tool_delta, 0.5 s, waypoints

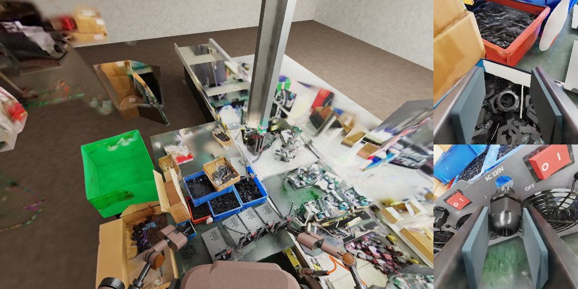R 416 1162 473, -65 41 63, 73 57 38, 23. L -179 1234 515, 52 50 69, 80 0 -60, 33. Camera 1315, 0 71 70, 100 0 0

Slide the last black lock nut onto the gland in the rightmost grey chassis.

R500500500500500500490 L485503519499500501501
